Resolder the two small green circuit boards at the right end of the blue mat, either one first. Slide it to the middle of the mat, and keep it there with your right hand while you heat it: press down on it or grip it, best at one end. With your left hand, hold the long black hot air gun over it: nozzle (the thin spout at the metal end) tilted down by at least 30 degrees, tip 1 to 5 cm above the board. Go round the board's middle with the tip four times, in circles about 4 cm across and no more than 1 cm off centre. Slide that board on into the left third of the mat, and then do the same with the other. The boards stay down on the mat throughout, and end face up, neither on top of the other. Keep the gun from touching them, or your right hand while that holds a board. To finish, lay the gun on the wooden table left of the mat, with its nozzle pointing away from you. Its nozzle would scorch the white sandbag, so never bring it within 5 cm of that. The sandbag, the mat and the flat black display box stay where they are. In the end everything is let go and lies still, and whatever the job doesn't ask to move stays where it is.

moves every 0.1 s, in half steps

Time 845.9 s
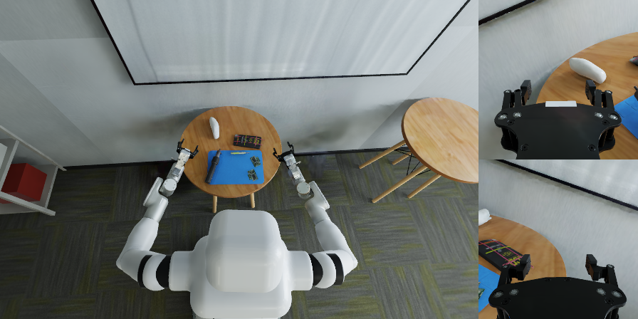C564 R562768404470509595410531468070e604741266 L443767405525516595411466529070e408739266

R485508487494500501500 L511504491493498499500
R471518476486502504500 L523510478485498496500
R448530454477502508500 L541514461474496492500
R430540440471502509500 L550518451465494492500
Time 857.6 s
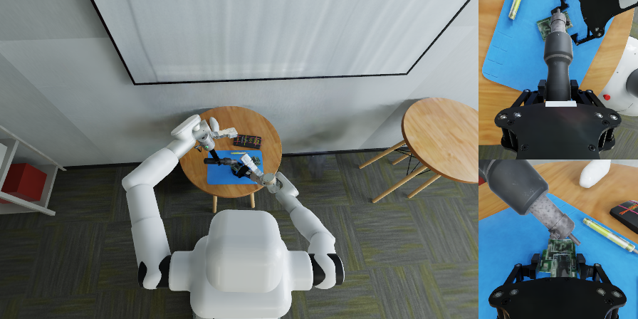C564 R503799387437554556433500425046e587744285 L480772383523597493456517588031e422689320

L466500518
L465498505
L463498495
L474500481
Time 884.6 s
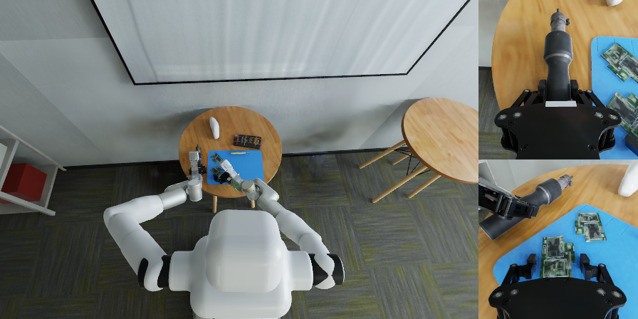C564 R480798379439555558431500428055e575747284 L452796386492567574401500489031e400713296

L503506497498500501525
L501504497498500501525
L499502498500500500519
L497502499500500500505
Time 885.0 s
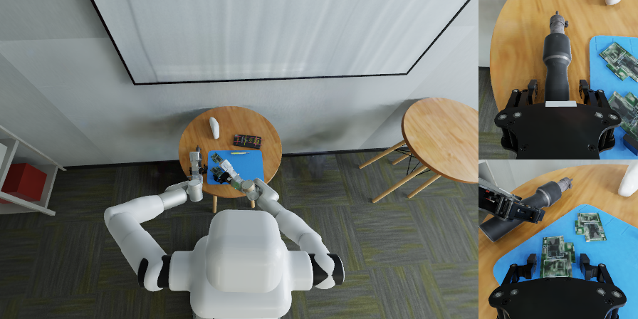C564 R480798379439555558431500428055e576747284 L452796386492567574401500489055e400713296

hold
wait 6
R506482495 L501478493
R514462491 L502454486
R542442485 L498420472
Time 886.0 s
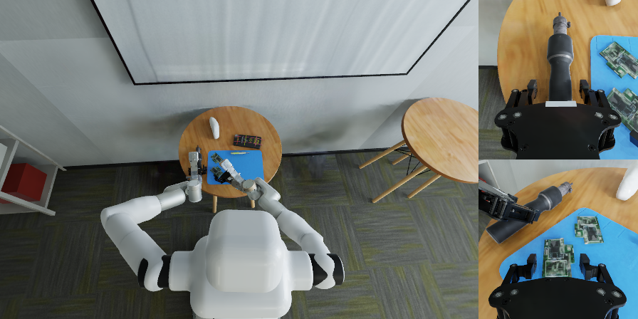C564 R482794378439555557431500427055e579747283 L451792383491568573401499489055e398711295

R568434480 L493402461
R586440480 L492414464
R587444479 L496434471
R572460484 L498464486
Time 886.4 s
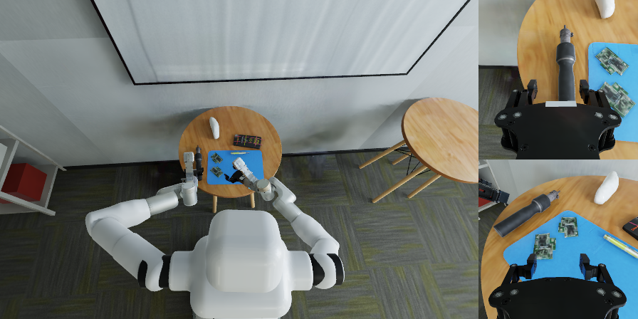C564 R497782374439555558431500428055e592745278 L449778376492567573401499489055e391704290

R552470489 L502480499
R525486493 L504490505
R510496498 L503492505
L503492505
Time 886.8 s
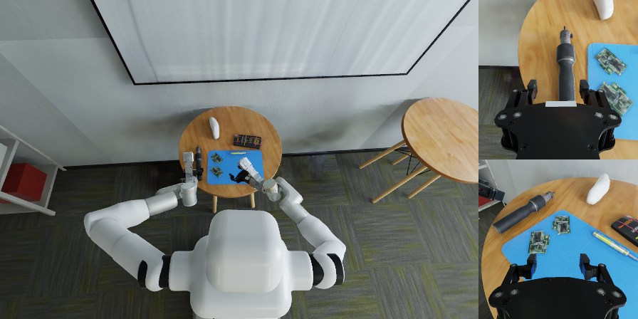C564 R502780373440555558431500428055e596743276 L449778375492567574401500489055e390704289

L503492505
L502494504
L501496502
hold
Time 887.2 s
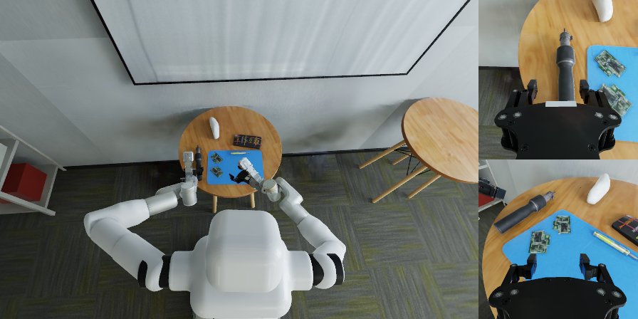C564 R502780373439555558431500428055e596743276 L449777376492567574401500489055e390704289

hold
hold
hold
hold
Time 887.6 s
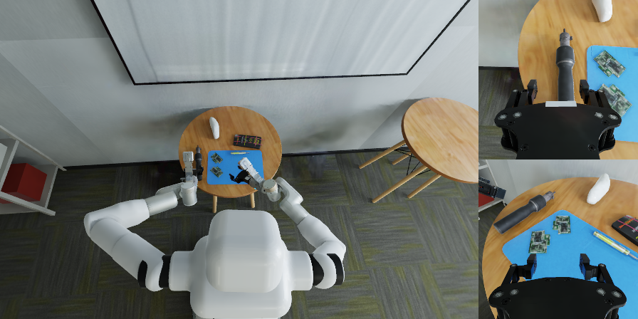C564 R502780373439555558431500428055e596743276 L449777376492567574401500489055e390704289

hold
hold
hold
hold
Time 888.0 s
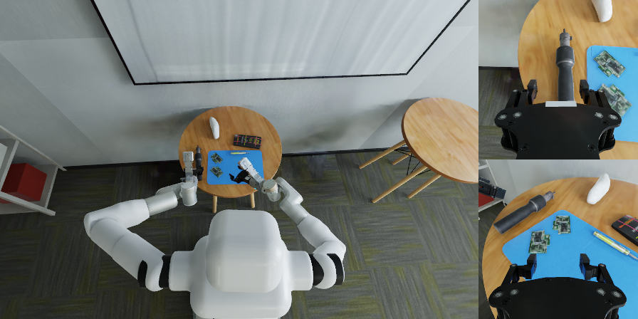C564 R502780373439555558431500428055e596743276 L449777376492567574401500489055e390703289

hold
hold
hold
hold
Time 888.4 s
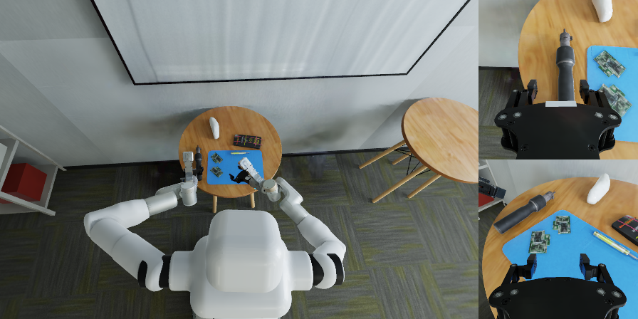C564 R502780373439555558431500428055e596743276 L449777376492567574401500489055e390703289

done
